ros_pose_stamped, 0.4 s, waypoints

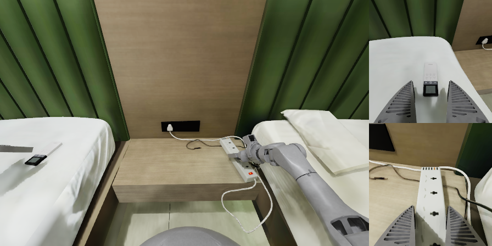R 686 -293 37, 69 15 -71, 21 -98 0, 75. L 455 643 304, 70 -8 -71, -11 -99 0, 84. Base. Camera 38 24 690, 84 -1 -55, -1 -100 0
right_pose: {position: {x: 0.6858, y: -0.2925, z: 0.0371}, orientation: {x: -0.919, y: -0.099, z: -0.379, w: 0.042}}
right_gripper: {position: 0.0749}
left_pose: {position: {x: 0.4551, y: 0.6434, z: 0.3039}, orientation: {x: 0.922, y: -0.052, z: 0.382, w: 0.022}}
left_gripper: {position: 0.0840}
base: {forward: 0.0000, left: 0.0000, turn_left: 0.000}

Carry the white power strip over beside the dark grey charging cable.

right_pose: {position: {x: 0.6840, y: -0.2817, z: 0.1000}, orientation: {x: -0.919, y: -0.106, z: -0.377, w: 0.045}}
right_gripper: {position: 0.0339}
left_pose: {position: {x: 0.4552, y: 0.6433, z: 0.3039}, orientation: {x: 0.923, y: -0.053, z: 0.382, w: 0.021}}
left_gripper: {position: 0.0851}
base: {forward: -0.0002, left: 0.0000, turn_left: 0.000}
